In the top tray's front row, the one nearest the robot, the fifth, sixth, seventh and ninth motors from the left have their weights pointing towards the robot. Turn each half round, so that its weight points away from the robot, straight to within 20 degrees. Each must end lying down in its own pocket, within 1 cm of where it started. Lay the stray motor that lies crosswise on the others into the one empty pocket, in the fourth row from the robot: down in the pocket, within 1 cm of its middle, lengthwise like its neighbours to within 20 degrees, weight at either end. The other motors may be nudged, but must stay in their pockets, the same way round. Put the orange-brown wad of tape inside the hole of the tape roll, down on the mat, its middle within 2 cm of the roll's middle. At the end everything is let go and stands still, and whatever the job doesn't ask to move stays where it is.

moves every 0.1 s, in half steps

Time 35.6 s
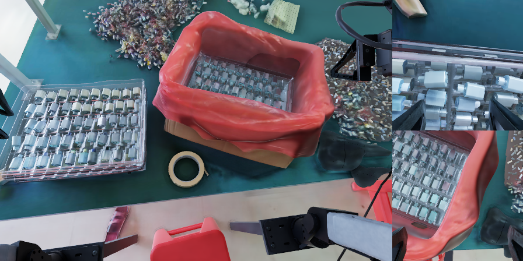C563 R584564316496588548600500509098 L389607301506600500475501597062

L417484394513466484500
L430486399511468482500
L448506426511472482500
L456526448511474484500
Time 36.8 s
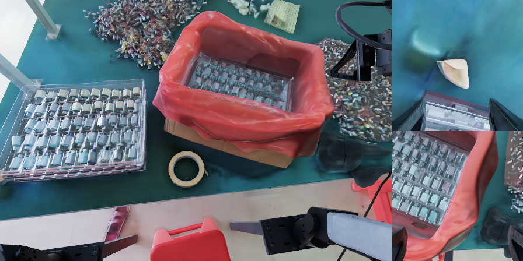C563 R584564316496588548600500509098 L373625281520598510444503583062

hold
hold
hold
L497512495502498500500
L494526489500492502500
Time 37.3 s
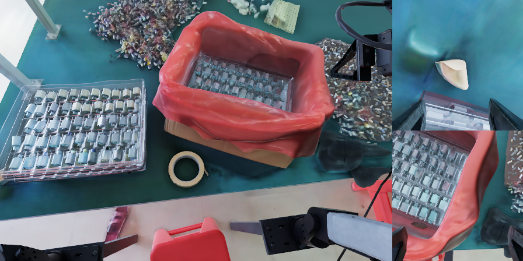C563 R584564316496588548600500509098 L372627281519597511444502583062

L496540485498490500500
L498546486498490500500
L503548492496494499500
L507544497
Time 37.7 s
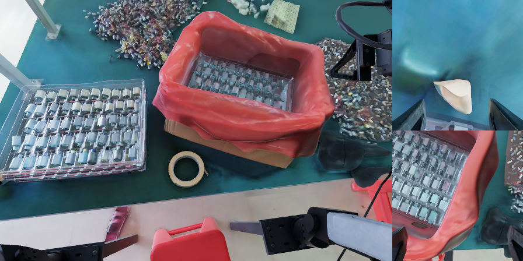C563 R584564316496588548600500509098 L372634280518598512442501581062

L506538499
L505532497
L507528497498498498500
L506528499
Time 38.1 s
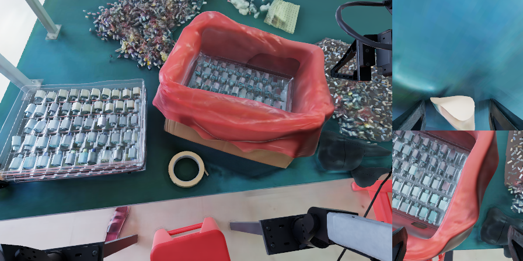C563 R584564316496588548600500509098 L372639280518598512441501581062

L506524499
L507524495
L509524495
L507524495
L507524495
L507524495
L507524495
L507524495
L507524495
L507524495
L507524495
L509524495
L509524495
L507520495496498497472
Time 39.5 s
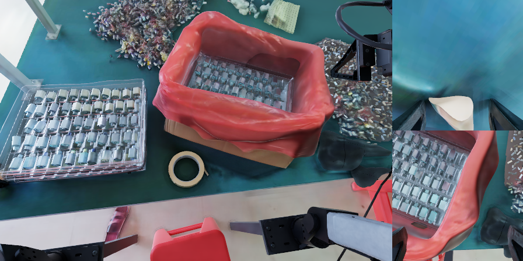C563 R584564316496588548600500509098 L372639280518597513441501580055

L505516493496500499472
L503512492496500499488
L503512492
L494484497497498504500
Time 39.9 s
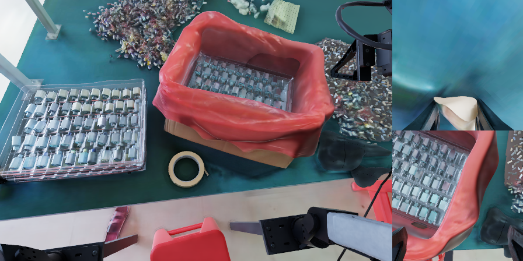C563 R584564316496588548600500509098 L372639280519597513440501580037

L484456501501498506500
L480440501503498509500
L475424504504498511500
L475398504508508514500
